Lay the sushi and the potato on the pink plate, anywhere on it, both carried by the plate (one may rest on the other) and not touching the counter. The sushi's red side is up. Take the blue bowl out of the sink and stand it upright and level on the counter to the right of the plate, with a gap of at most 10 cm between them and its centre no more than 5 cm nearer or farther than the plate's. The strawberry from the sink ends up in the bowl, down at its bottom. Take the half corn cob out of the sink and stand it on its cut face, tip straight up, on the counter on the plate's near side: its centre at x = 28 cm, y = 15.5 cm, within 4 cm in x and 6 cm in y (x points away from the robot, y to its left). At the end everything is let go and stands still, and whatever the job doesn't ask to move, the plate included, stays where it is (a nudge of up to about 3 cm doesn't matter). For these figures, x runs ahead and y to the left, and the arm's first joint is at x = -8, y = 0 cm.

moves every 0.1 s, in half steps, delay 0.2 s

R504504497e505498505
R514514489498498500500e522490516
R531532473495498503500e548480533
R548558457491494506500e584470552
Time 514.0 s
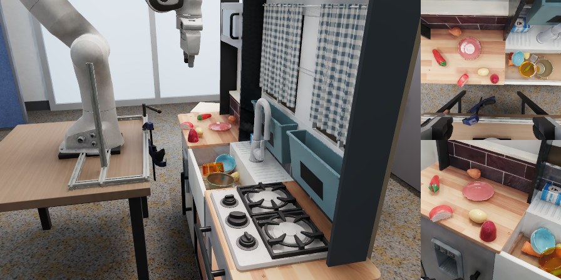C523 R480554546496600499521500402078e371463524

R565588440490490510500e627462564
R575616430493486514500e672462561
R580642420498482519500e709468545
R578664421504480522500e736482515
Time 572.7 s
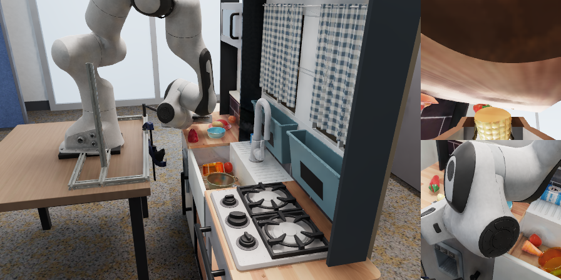C523 R481620584528541587404513525030e461490501

R503506504
hold
hold
hold
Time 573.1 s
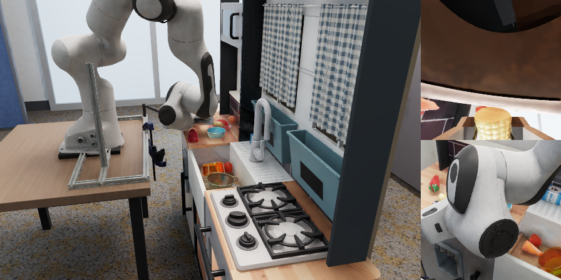C523 R483621585529540587404513526030e462493500

R499498496
R499498496
R499498496
R499498496
R499498496
R499498496
R499498496
R499498496498498500515
R499498496498498500515
R500498498498498500508
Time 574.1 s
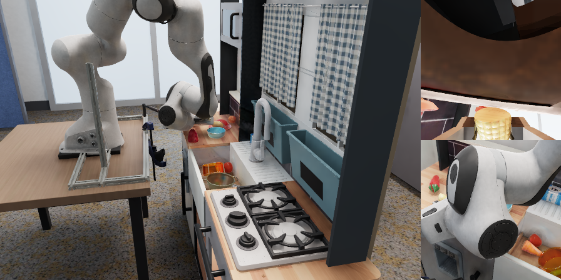C523 R483622586529539587404512526032e462493500

hold
hold
R500496500
R500496500
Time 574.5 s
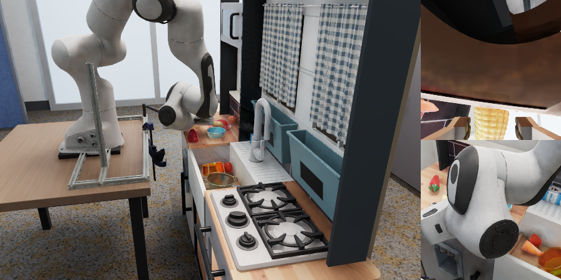C523 R482622585529540587404512526043e462493499

R498496502
R500476478496498503500
R501458453491498504500
R505458446477494507500
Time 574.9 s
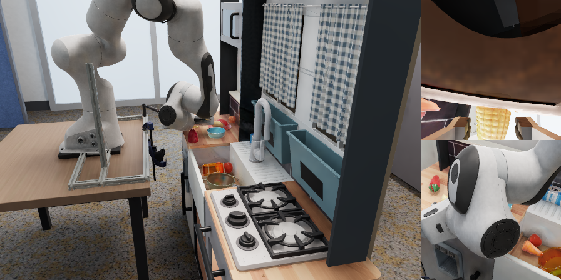C523 R483622585529540587404513525043e461492500

R506464448463490510500
R504472458456484513500
R504476469452480514500
R505480473452474514500
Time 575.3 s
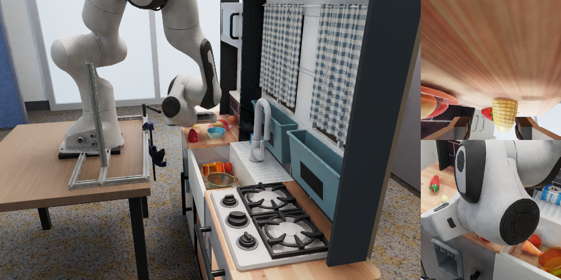C523 R485619578526548584403514522043e456486501

R509484474454472514500
R513486473457470511500
R517488472461470510500
R516490470465466509500
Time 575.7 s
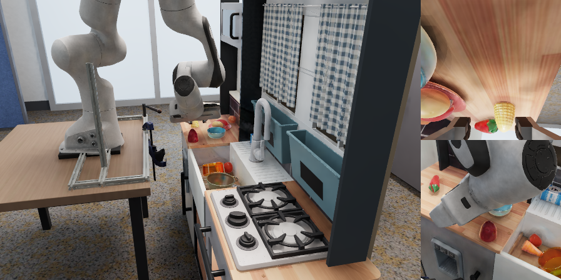C523 R486616571510571569401511503043e450476511

R512492467467464509500
R507494462471460508500
R504494460473458508500
R503494463481454506500
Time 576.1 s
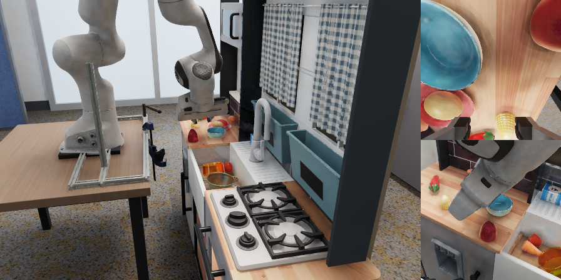C523 R491615566496583555402508481043e447472518

R505494464485452505500
R507494466490452502500
R507496466494452499500
R508498468497452496500
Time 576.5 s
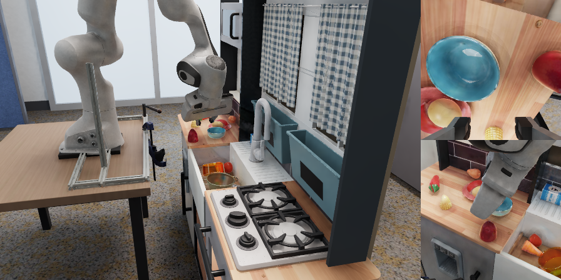C523 R494614559485590542410505456043e444470522

R508500468501448494500
R506502468504448489500
R506502468505448487500
R504502469509448484500
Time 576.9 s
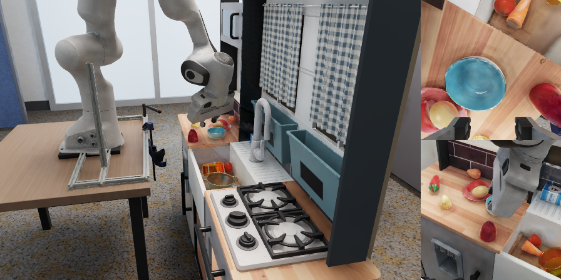C523 R497613554481592534424508435043e444469522

R505504466509448482500
R507506464510450480500
R508506468509452476500
R507508472511452473500
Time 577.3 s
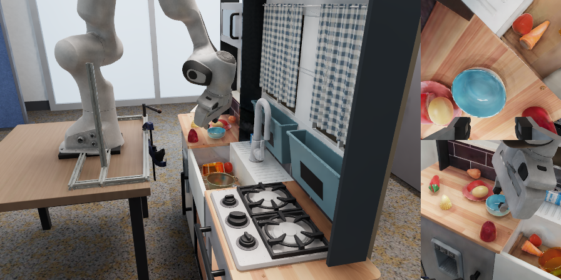C523 R499612550482593531442515420043e443469521

R505510476512454471500
R500514478512454471500
R496518478514456469500
R496522482516460468500
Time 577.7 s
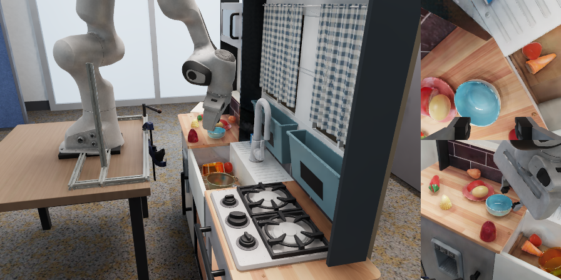C523 R503611544490595531469526409043e442469518

R497526484516462468500
R497526486518462466500
R498526490519464463500
R501530485519466463500
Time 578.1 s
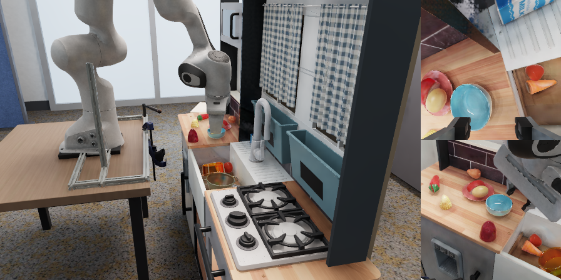C523 R505611540501594533495533406043e441470511

R504534481519470465500
R507546482518480476500
R508554488514488487500
R507554496511492496500
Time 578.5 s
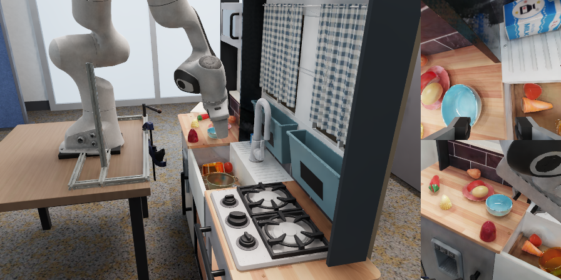C523 R507612536511592538515536408043e441473500

R510552500510494498500
R510548500508496500500
R508544498506498501500
R504544501506498501500
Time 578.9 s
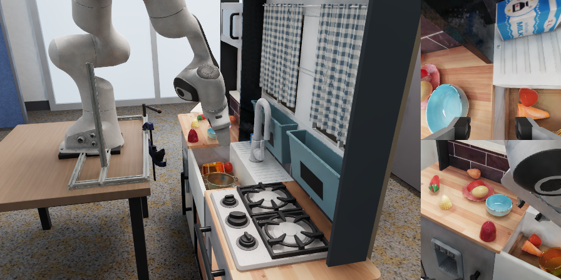C523 R508617532515590542521538410043e443479491

R502542502504496501500
R502542502505496503500
R502542500505496503500
R500536502505498503500
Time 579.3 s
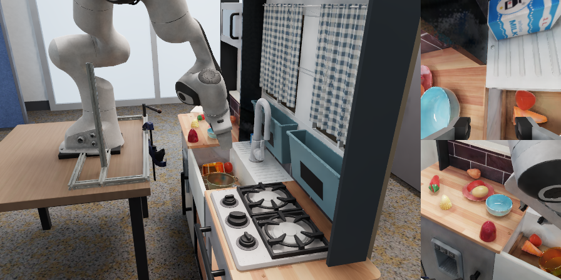C523 R510620531515589542522539410043e445483489

R497532507505498503500
R495528507505496503500
R494526509504496501500
R494526509
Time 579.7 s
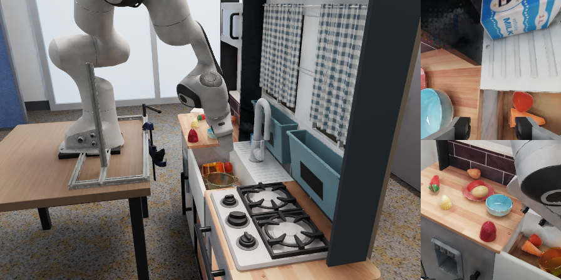C523 R511621530515589543521539410043e446484488

R493526507
R495524507
R499518504
R500510502
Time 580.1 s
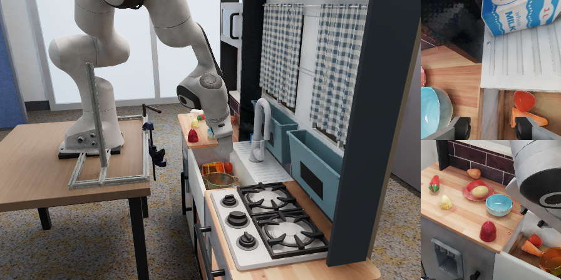C523 R510623530514589543522540411043e447485488

R502502502
hold
R502494498
R500494498
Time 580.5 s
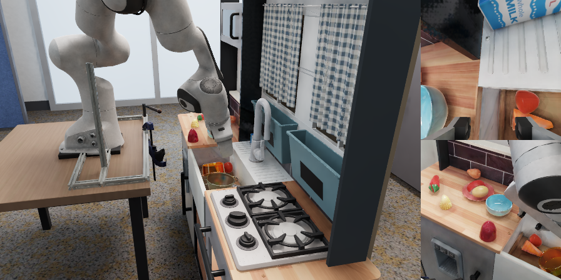C523 R510626531514588545522541412043e448488486

R498494498
R498496498
R498496498
R498496498
R498496498
R498496498
R503508504507500507460
R509520506517498511460
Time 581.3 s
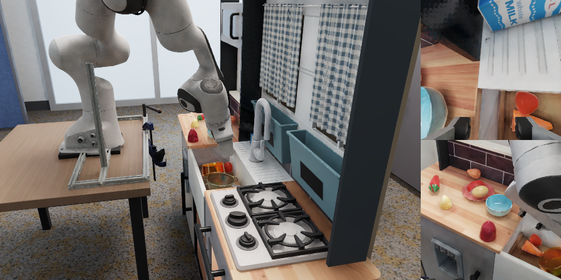C523 R510625531514588545523541412043e448488486

R516534509524498516474
R522546510530498518495
R523560512530500516500
R521570514528500515500
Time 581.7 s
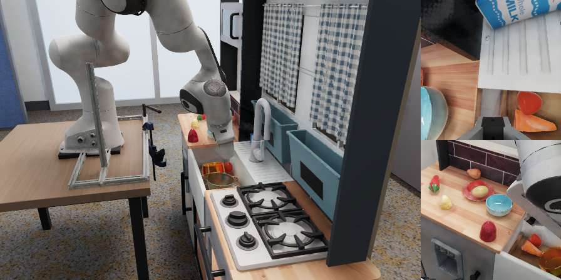C523 R511626531510586549522546414000e449489485

R517570513520500510500
R513566514516500507500
R511552512511500504500
R508542511509500502500
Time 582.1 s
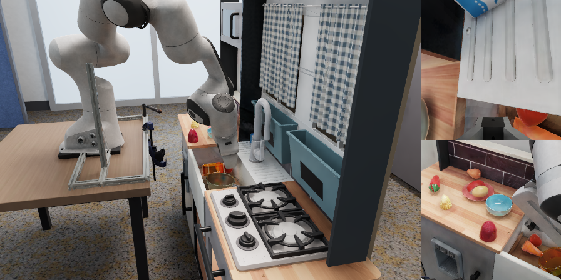C523 R512634531504582557519555419000e452496481

R508532509506500501500
R507526507506498501500
R506520499502498500500
R503518493498496500500
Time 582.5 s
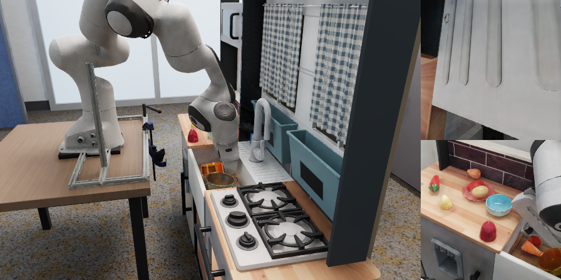C523 R513638532504581559518557420000e454501480

R502518489494496501500
R502516487492496500500
R503514485488496500500
R503510483486496501500
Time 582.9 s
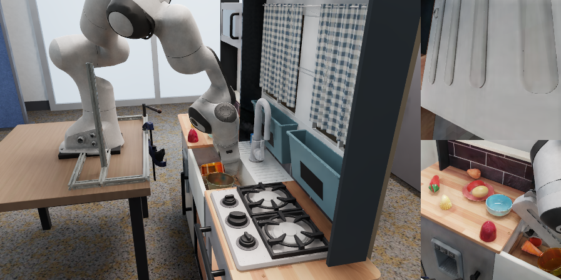C523 R513640531503582557519556419000e455502480

R504508479484498501500
R503508475484500501500
R503508473484500501500
R503508473482502502500
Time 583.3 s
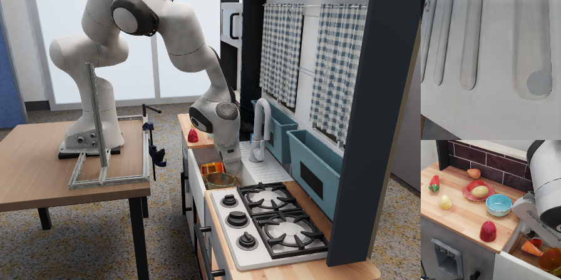C523 R513641530502585553522551417000e457500484

R499508474482502502500
R497508476482502502500
R493506477482504504500
R493506477482504504500
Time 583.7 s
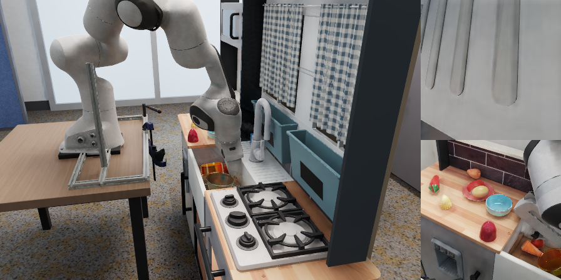C523 R514640527502589546524545414000e458498488

R491506477483506506500
R492506479483506508500
R490506482484508509500
R491504486484508509500
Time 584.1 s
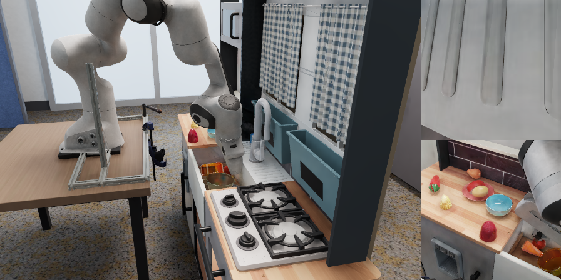C523 R515640525501591540524539411000e460496492

R491504486486508509500
R491504487487506507500
R492504483489506504500
R494504481490504502500
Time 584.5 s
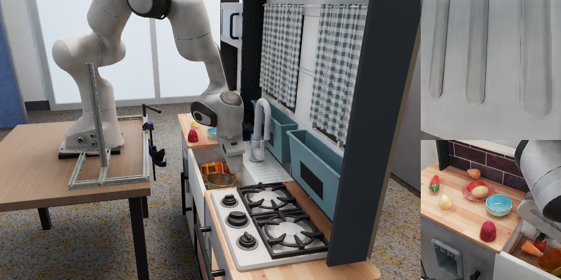C523 R515640522499595532522532408000e462493499

R494504481490504502500
R494504481492504502500
R494504483492504502500
R496502482492504502500
